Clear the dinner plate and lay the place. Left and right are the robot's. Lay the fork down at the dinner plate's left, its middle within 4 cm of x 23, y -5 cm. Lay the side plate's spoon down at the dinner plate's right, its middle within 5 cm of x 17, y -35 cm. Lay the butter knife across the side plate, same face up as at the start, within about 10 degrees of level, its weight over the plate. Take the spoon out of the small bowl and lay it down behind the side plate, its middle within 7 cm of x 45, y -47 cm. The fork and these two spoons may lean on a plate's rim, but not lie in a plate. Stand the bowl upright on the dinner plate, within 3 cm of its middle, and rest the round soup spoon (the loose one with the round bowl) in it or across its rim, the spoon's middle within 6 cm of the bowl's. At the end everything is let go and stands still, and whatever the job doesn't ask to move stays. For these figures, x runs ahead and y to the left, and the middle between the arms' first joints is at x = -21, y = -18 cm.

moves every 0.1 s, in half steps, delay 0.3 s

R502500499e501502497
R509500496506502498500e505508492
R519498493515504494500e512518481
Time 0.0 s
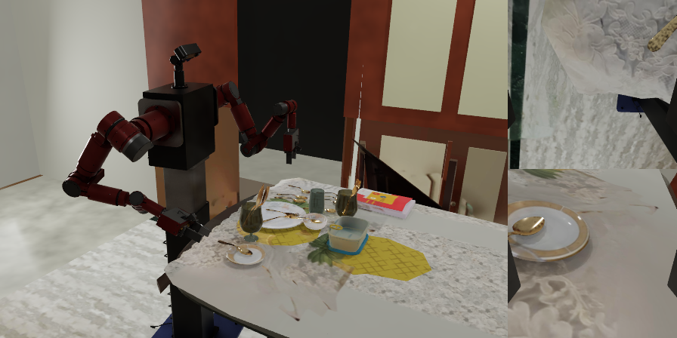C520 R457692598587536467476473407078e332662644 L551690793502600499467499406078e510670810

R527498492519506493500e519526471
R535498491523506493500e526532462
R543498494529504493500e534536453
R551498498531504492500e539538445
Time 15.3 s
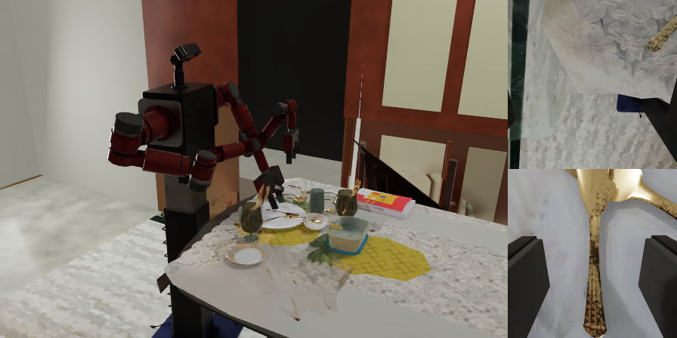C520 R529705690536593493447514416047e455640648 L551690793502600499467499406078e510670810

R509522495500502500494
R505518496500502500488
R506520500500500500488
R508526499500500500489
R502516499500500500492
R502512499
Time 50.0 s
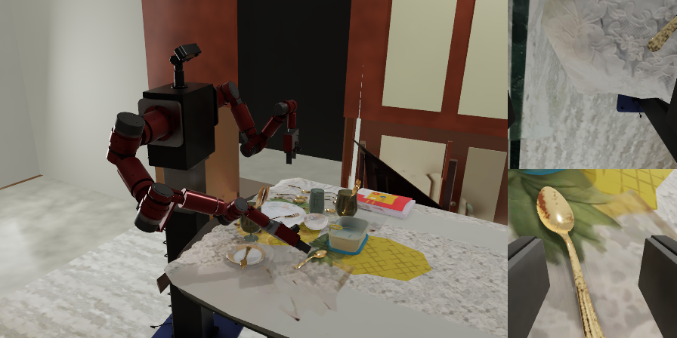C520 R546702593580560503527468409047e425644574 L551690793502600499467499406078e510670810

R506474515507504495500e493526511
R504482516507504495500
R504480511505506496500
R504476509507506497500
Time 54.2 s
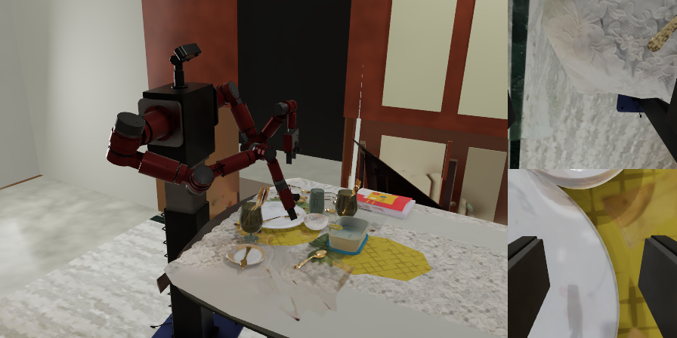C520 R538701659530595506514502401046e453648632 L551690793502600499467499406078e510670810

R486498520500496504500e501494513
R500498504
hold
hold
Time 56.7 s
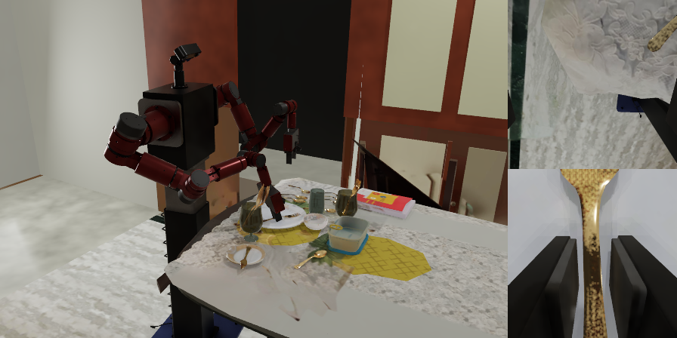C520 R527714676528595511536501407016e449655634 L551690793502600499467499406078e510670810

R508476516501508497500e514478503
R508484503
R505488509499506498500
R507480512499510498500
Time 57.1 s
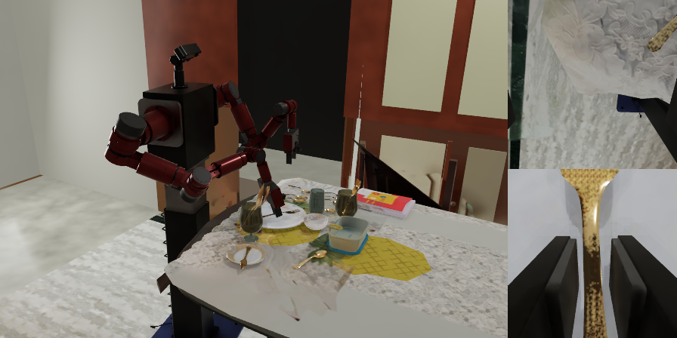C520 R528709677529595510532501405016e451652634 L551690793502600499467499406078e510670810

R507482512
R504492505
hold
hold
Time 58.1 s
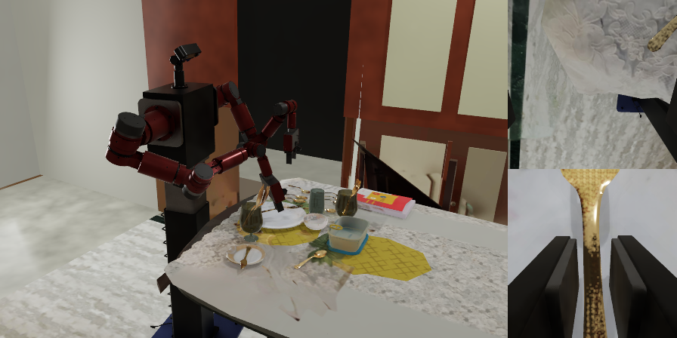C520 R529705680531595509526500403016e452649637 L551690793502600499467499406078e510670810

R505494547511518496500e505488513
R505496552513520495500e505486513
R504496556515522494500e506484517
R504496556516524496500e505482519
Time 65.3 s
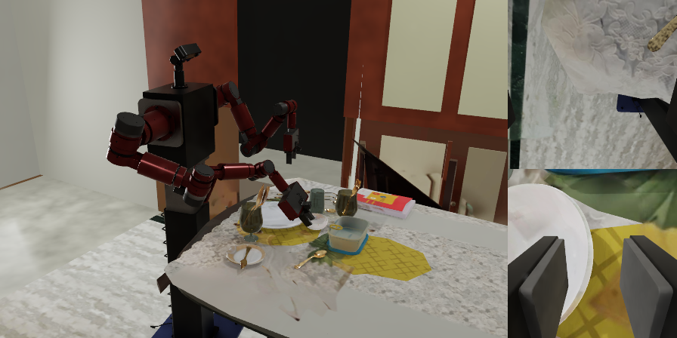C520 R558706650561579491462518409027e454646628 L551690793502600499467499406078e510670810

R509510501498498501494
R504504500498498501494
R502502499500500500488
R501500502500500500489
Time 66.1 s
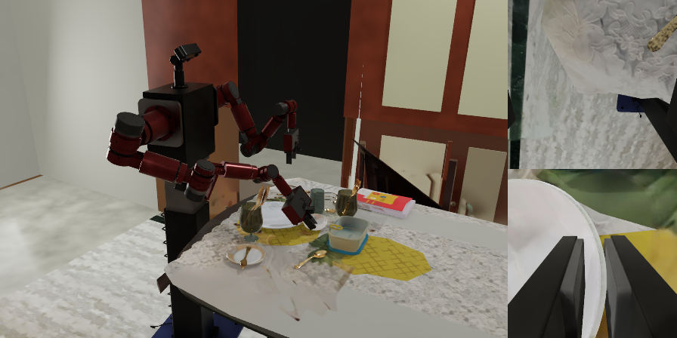C520 R562710650560579491463518409008e455645636 L551690793502600499467499406078e510670810

R500500500500500500495
R500488500500500500504
R500476500
R498472501
R495472504e495510482
R495472504501500497500e492514486
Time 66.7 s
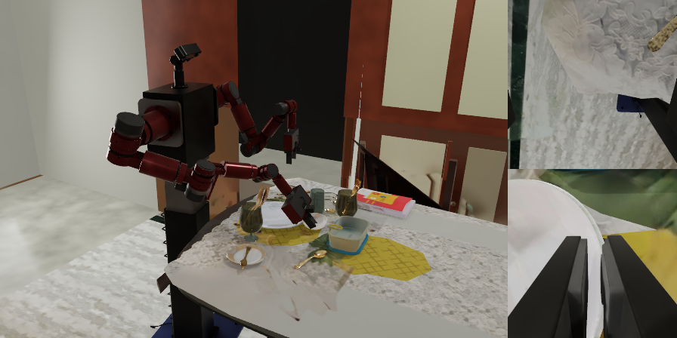C520 R561709650560579491463518409006e455645635 L551690793502600499467499406078e510670810

R493476509
R494484502
R498482501500502496500
R498476501
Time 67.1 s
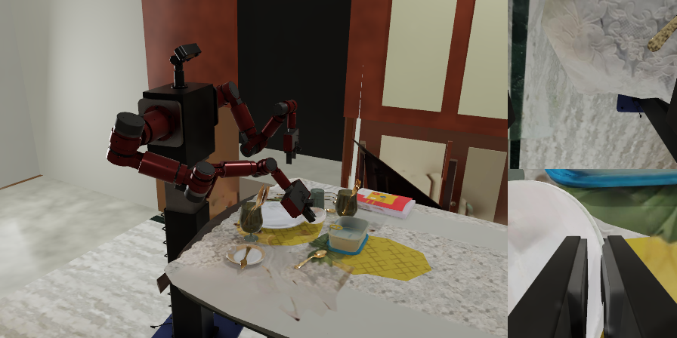C520 R560703651561579491463518409006e454646631 L551690793502600499467499406078e510670810

R496474500501500497500
R498478501
R499490498e494512507
Re495512508
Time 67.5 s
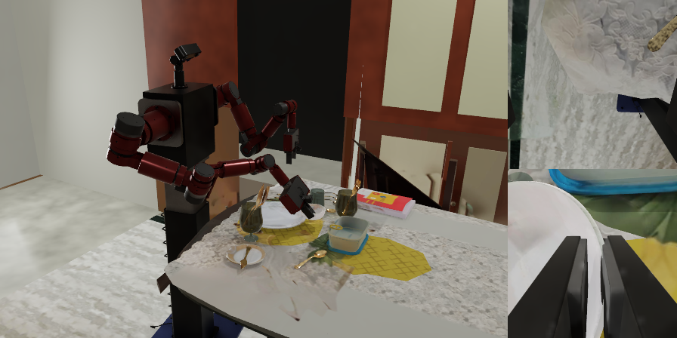C520 R559698651562578491462519409006e454647628 L551690793502600499467499406078e510670810

R498504507
hold
hold
hold
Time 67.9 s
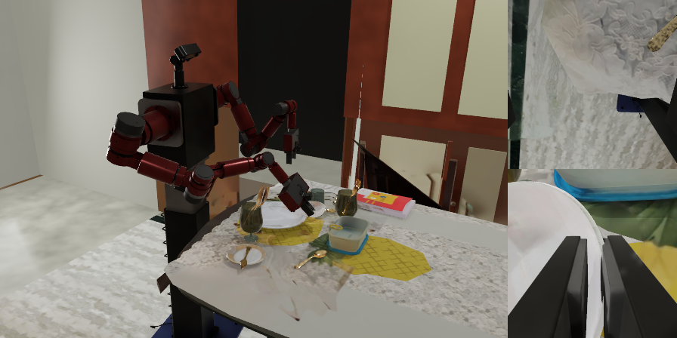C520 R559696651563577491463520409006e454648628 L551690793502600499467499406078e510670810

R497500503e499504496
R486500514e495508493
R470502528500498500500e491512488
R457506538498496501500e489516483
R443510543499496503500e487518482
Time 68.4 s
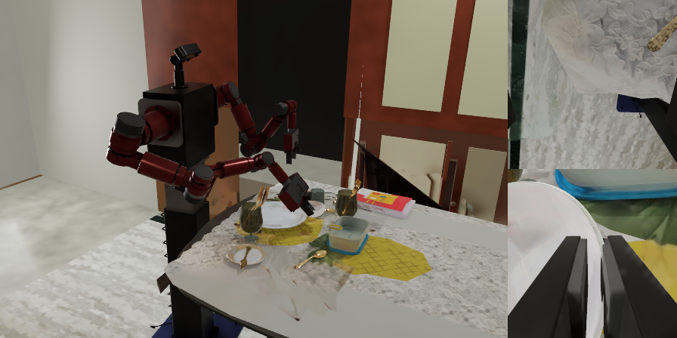C520 R558696652563577491463520409006e453648628 L551690793502600499467499406078e510670810

R432512547499494503500e485520478
R424516548499494503500e483522479
R418518542500494504500e483522479
R420516537501494504500e484520480
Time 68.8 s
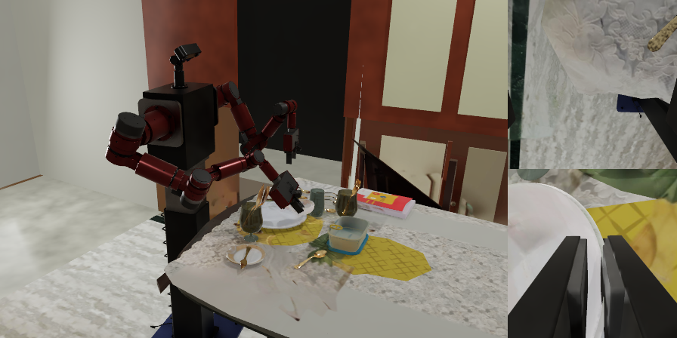C520 R548697661562578492465519408006e451651624 L551690793502600499467499406078e510670810

R430514529e485516484
R444512521499498503500e489512489
R466508513e493506494
R489504504e496502495
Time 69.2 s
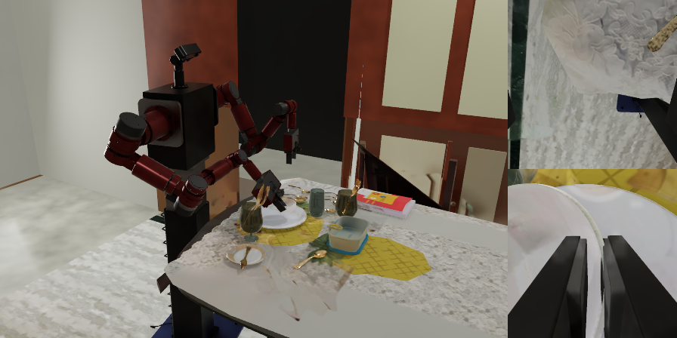C520 R531700669561579494467519407007e448655620 L551690793502600499467499406078e510670810

hold
hold
hold
hold
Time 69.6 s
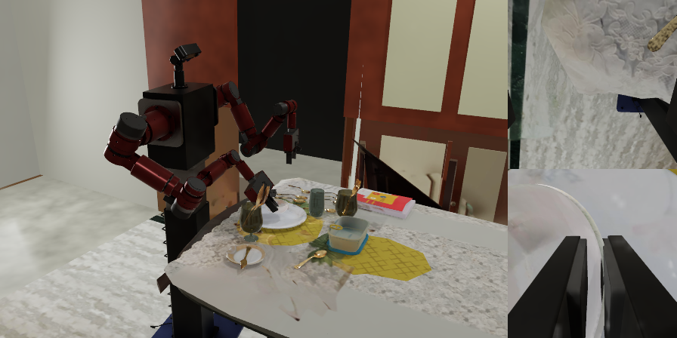C520 R525702672560580494468518407007e447657619 L551690793502600499467499406078e510670810

R496510500
R493522498
R494524496499500498500
R497518497e484520502
R497516499e487518505
R499514503
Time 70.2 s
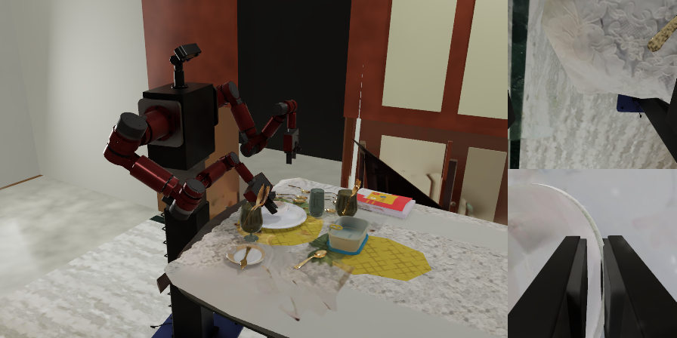C520 R524704671560579495468518407007e445658619 L551690793502600499467499406078e510670810

R500508500
R498504501500500500516
R500502500500500500516
R500500500500500500507
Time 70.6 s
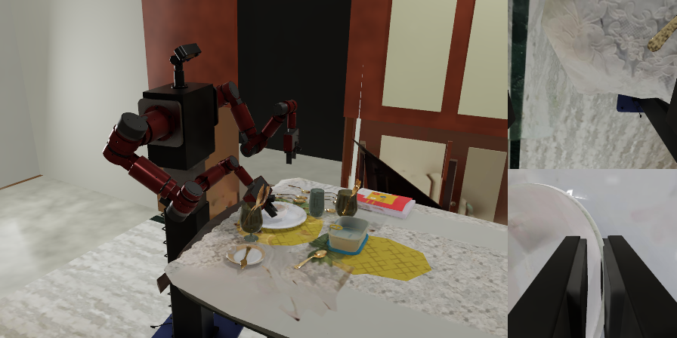C520 R524707671561579494468518407007e443661620 L551690793502600499467499406078e510670810

hold
hold
hold
R500488500
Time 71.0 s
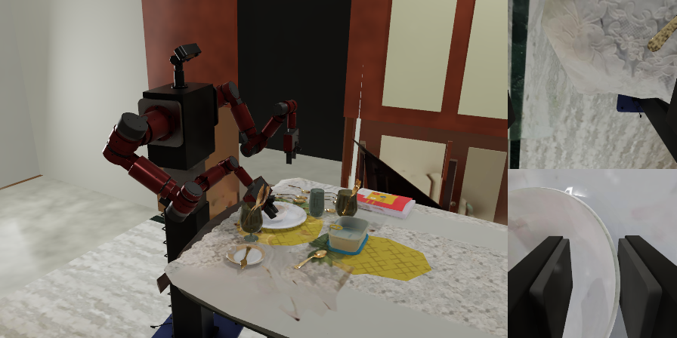C520 R523708671561579494468518407022e443661620 L551690793502600499467499406078e510670810

R500476500
R503470501
R503482501
R505484502
R508476503503500501500e502502510
R510472505e501502513
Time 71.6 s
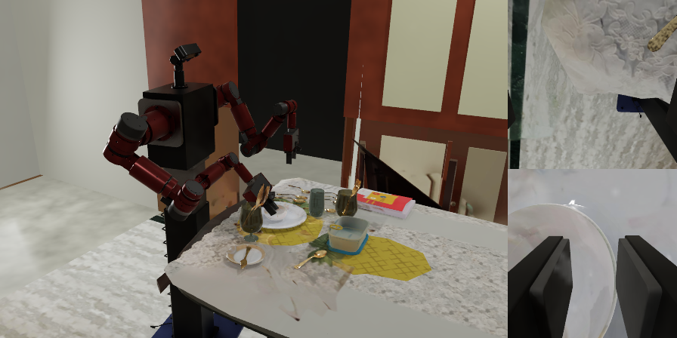C520 R523703671561579494468518407022e444659620 L551690793502600499467499406078e510670810

R507484506
R506482504502500499524
R508476503504500499524
R508476505503500501508
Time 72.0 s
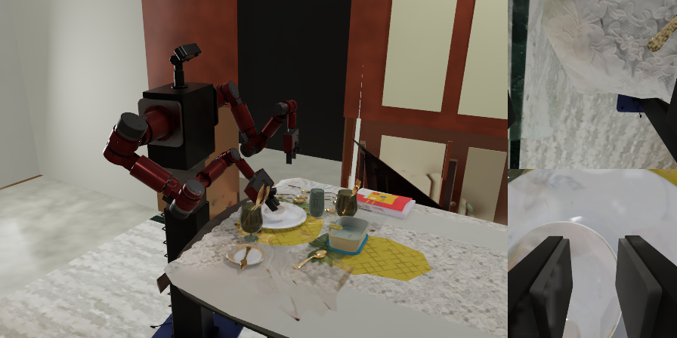C520 R525699672560580495468519407022e445659621 L551690793502600499467499406078e510670810

R505488502
R503496501e496506506
Re493510505
hold
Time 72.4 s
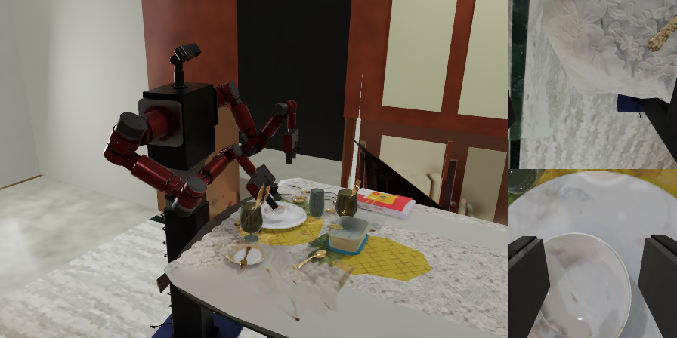C520 R526695672560580496467520408046e447657622 L551690793502600499467499406078e510670810

hold
hold
R516488496507504497500e502496493
R554454486526514490500e512480476
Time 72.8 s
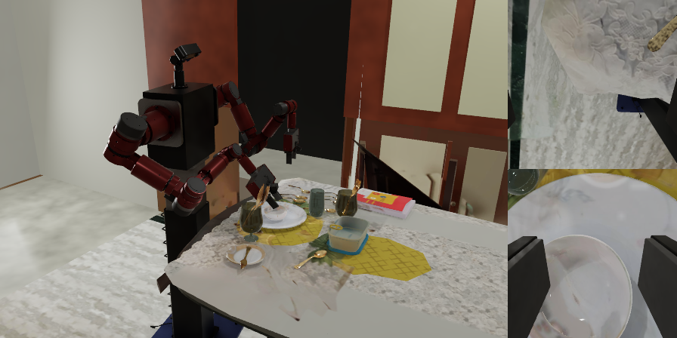C520 R527695672560580496467520408046e446658622 L551690793502600499467499406078e510670810

R594412471547524482500e521462460
R610380458556528479500e523452455
R599376456552526480500e521454460
R563410468536518487500e513468474
R524464484513506495500e505486490
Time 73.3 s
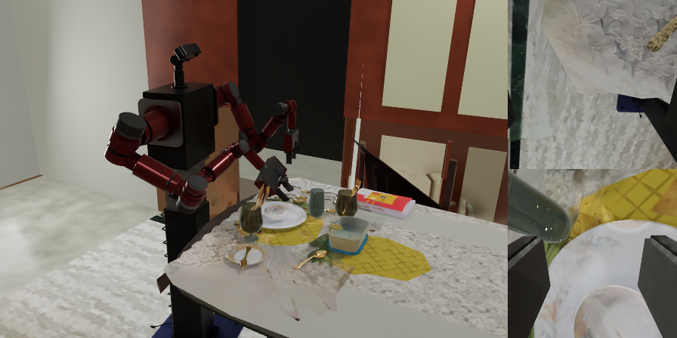C520 R541681669567573509460547421046e449653617 L551690793502600499467499406078e510670810

R505492496
hold
hold
hold
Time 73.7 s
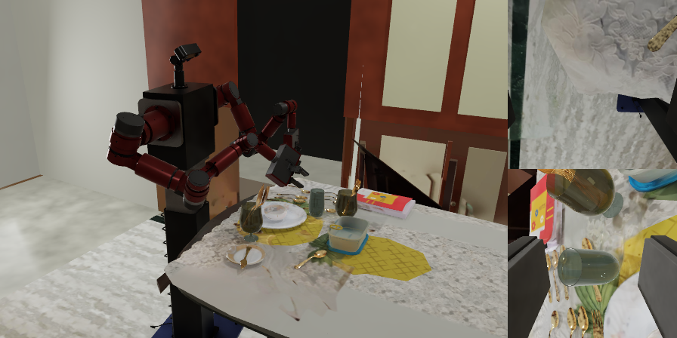C520 R552667664574565517457565437046e452647612 L551690793502600499467499406078e510670810

L504504494499504498500e499502503
L516514479497514493500e495506510
L526528460492526486500e488514519
L528538444491536482500e483518528
L521544432488544481500e480520533
L512546425487546482500e479520534
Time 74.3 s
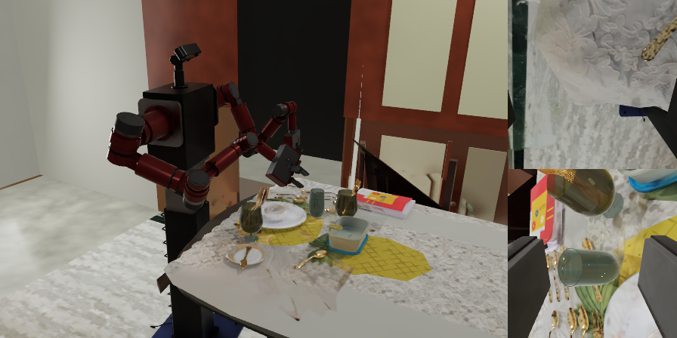C520 R552667664574565517457565437046e452647612 L554692789506600496459499409078e509671811

L501546423487544482500e479518534
L488542430488540485500e479516529
L484532446492532490500e485512523
L488520468496518495500e490506514
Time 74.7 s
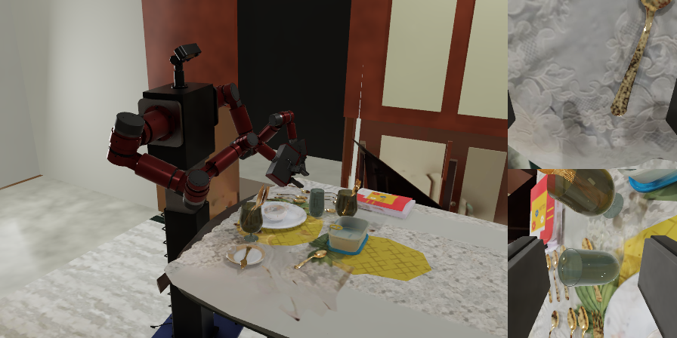C520 R552667664574565517457565437046e452647612 L559700772518596481431499427078e505674817

L495508491499506498500e496502506
hold
hold
hold
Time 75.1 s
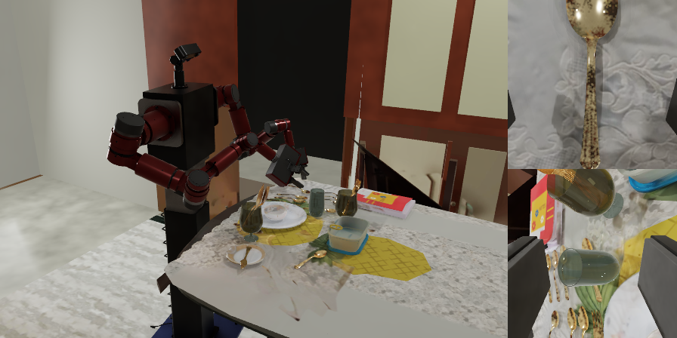C520 R552667664574565517457565437046e452647612 L557706762520594471419500442078e503677822

hold
L501512497500500500494
L504524494500500500494
L503520497501500502488
L503518497501500502488
L506522493500500500488
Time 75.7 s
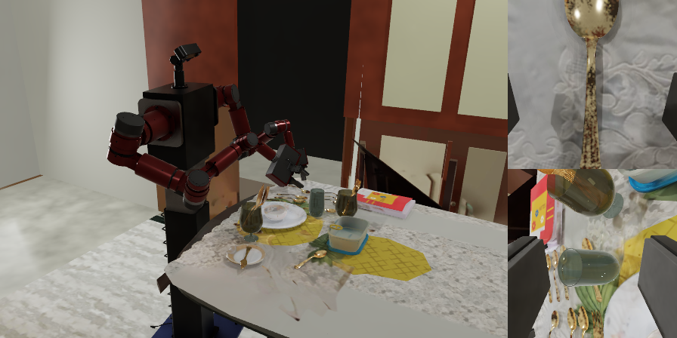C520 R552667664574565517457565437046e452647612 L557708762521594471419500442073e502677822

L502518495500500500488
L500512496500500500488
L500512496500500500488
L501510497500500500488
